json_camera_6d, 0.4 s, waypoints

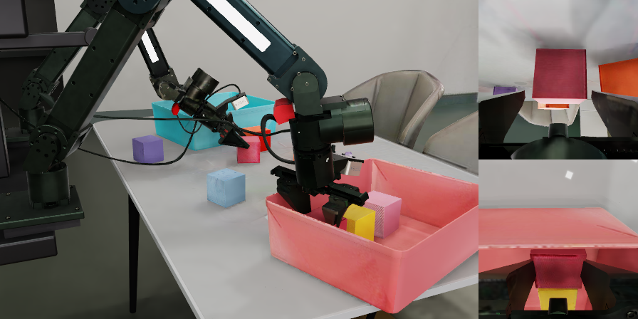R 130 105 809, 17 87 46, -68 -24 69, 49. L 12 -49 1325, 80 55 22, -6 -30 95, 85. Camera 415, 0 -95 -31
{"right": {"position": [0.130, 0.105, 0.809], "rotation": [-0.714, 0.432, -0.551, -0.679, -0.239, 0.694], "gripper": 0.049}, "left": {"position": [0.012, -0.049, 1.325], "rotation": [-0.592, 0.778, 0.209, -0.055, -0.298, 0.953], "gripper": 0.085}}

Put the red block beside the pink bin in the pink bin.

{"right": {"position": [0.132, 0.113, 0.812], "rotation": [-0.712, 0.441, -0.547, -0.680, -0.237, 0.694], "gripper": 0.074}, "left": {"position": [0.019, -0.043, 1.327], "rotation": [-0.581, 0.784, 0.218, -0.049, -0.300, 0.953], "gripper": 0.035}}
